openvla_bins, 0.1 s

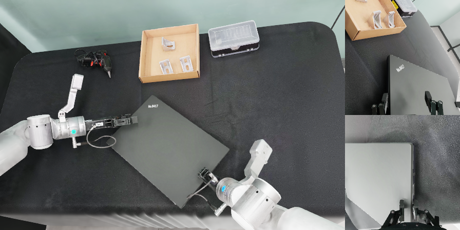R 88 169 836, -27 -2 96, 67 71 20, 16. L -130 11 945, 92 -15 36, 38 9 -92, 70. Camera 873, -21 -43 -88

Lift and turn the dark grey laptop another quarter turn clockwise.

129 130 133 128 128 128 34 129 131 133 128 127 128 254
